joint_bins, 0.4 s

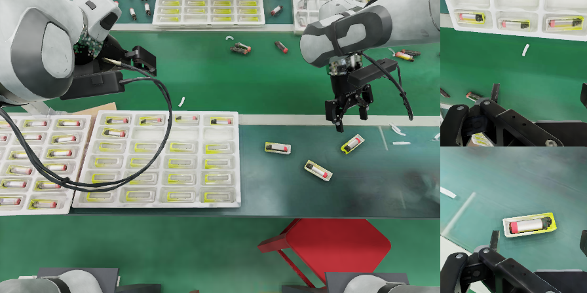R joints 8 35 -3 -103 -14 96 -15, 468 -382 71, -61 -33 -72, -48 88 0, 87. L joints -22 -15 5 -150 -20 157 2, 494 208 246, 35 -25 -90, 4 97 -25, 88. Camera 71 1 714, 45 1 -89, 2 -100 0

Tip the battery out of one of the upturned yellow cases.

134 154 128 154 119 103 125 254 123 137 130 133 119 131 132 255
